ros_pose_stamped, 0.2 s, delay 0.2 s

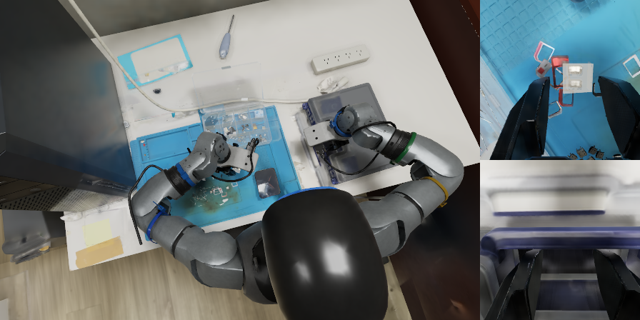R 231 -197 22, -2 10 -99, 100 7 -2, 40. L 210 70 20, -17 -30 -94, -87 49 0, 37. Camera 78 84 709, 21 -4 -98, -20 -98 0
right_pose: {position: {x: 0.2308, y: -0.1970, z: 0.0224}, orientation: {x: -0.680, y: -0.731, z: -0.029, w: 0.043}}
right_gripper: {position: 0.0400}
left_pose: {position: {x: 0.2104, y: 0.0698, z: 0.0196}, orientation: {x: 0.500, y: -0.849, z: 0.087, w: 0.150}}
left_gripper: {position: 0.0372}

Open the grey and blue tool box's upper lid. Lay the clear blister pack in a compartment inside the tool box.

right_pose: {position: {x: 0.2308, y: -0.1980, z: 0.0144}, orientation: {x: -0.677, y: -0.734, z: -0.025, w: 0.040}}
right_gripper: {position: 0.0818}
left_pose: {position: {x: 0.2080, y: 0.0701, z: 0.0135}, orientation: {x: 0.500, y: -0.848, z: 0.085, w: 0.155}}
left_gripper: {position: 0.0114}
